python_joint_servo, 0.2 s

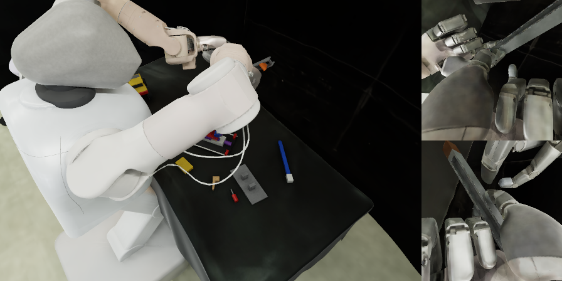R joints 130 -18 -47 90 41 -38 -28, 567 -8 284, 33 77 -55, -31 64 70, 20, tips -43 -82 197, -41 -110 196, -22 -78 97, -3 -80 91, 16 -85 80. L joints 121 -37 -37 105 -40 -38 -27, 552 27 305, 36 -63 -69, 92 38 13, 31, tips -44 77 196, -43 117 196, -25 78 97, -3 80 93, 15 86 83. Camera -18 -594 950, 36 49 -79, 80 -61 -1
right.servo_j([2.261, -0.313, -0.812, 1.564, 0.717, -0.662, -0.494])
right.gripper.move(0.020)
right.move_thumb(-0.043, -0.082, 0.197)
right.move_index(-0.041, -0.110, 0.196)
right.move_middle(-0.022, -0.078, 0.097)
right.move_ring(-0.003, -0.080, 0.091)
right.move_little(0.016, -0.085, 0.080)
left.servo_j([2.105, -0.651, -0.637, 1.828, -0.703, -0.657, -0.479])
left.gripper.move(0.031)
left.move_thumb(-0.044, 0.077, 0.196)
left.move_index(-0.043, 0.117, 0.196)
left.move_middle(-0.025, 0.078, 0.097)
left.move_ring(-0.003, 0.080, 0.093)
left.move_little(0.015, 0.086, 0.083)

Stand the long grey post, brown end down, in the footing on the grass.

right.servo_j([2.261, -0.313, -0.812, 1.564, 0.717, -0.663, -0.494])
right.gripper.move(0.005)
right.move_thumb(-0.044, -0.082, 0.197)
left.servo_j([2.097, -0.639, -0.636, 1.819, -0.702, -0.664, -0.478])
left.gripper.move(0.030)
left.move_index(-0.043, 0.116, 0.196)
